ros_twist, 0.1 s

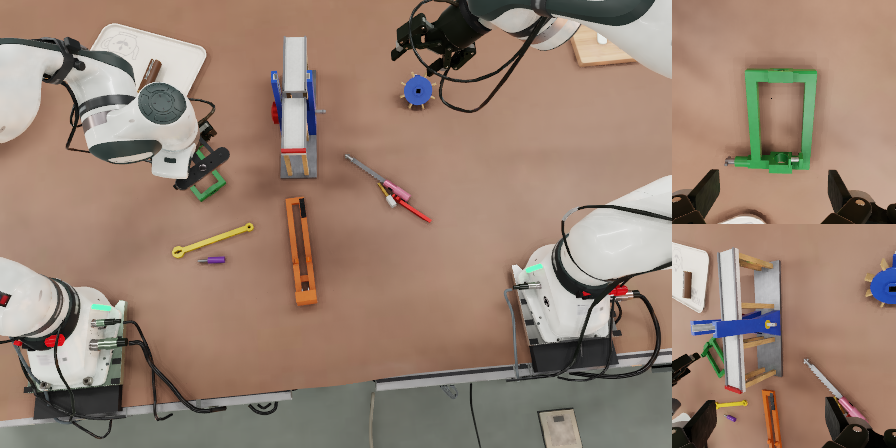R 382 -214 291, 4 57 -82, -6 -82 -57, 89. L 336 274 95, 24 17 -95, -58 81 0, 89. Camera -210 -24 1088, 33 -2 -94, -9 -100 -1

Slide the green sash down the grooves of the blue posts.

right_twist: {linear: {x: 0.000, y: 0.000, z: 0.000}, angular: {x: 0.00, y: 0.00, z: 0.00}}
right_gripper: {position: 0.089}
left_twist: {linear: {x: -0.003, y: 0.000, z: -0.031}, angular: {x: 0.00, y: 0.00, z: 0.00}}
left_gripper: {position: 0.089}
